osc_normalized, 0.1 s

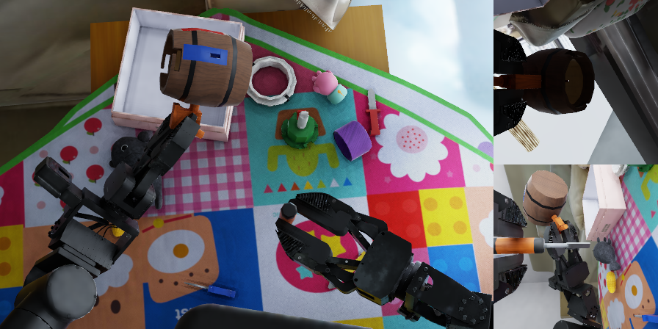R 279 -55 227, 59 77 -25, -79 61 1, 20. L 442 76 171, 66 -70 28, -55 -20 81, 16. Camera 144 16 1115, 23 -2 -97, -9 -100 0

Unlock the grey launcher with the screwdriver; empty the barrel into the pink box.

[0.000, 0.000, 0.000, 0.000, 0.000, 0.000, 1.00, -0.036, -0.002, -0.012, 0.077, -0.063, -0.045, 1.00]
